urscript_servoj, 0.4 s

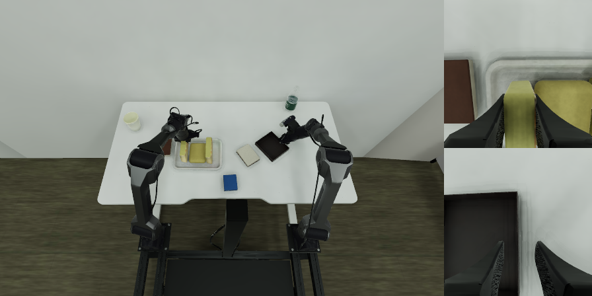R joints -7 124 -82 34 42 -67, 470 -277 42, 31 35 -89, 61 -79 -10, 34. L joints -15 116 -85 7 51 -20, 432 217 72, 20 3 -98, 2 -100 -2, 26. Camera -161 32 1033, 50 0 -87, 1 -100 1
servoj([-0.1264, 2.1633, -1.4312, 0.5914, 0.7362, -1.1721]) # right
rq_move(168) # right
servoj([-0.2657, 2.0238, -1.4856, 0.1301, 0.8947, -0.3436]) # left
rq_move(190) # left

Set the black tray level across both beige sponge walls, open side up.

servoj([-0.1157, 2.1898, -1.4293, 0.6297, 0.7099, -1.2035]) # right
rq_move(170) # right
servoj([-0.2757, 2.0443, -1.4650, 0.1378, 0.8535, -0.3663]) # left
rq_move(255) # left
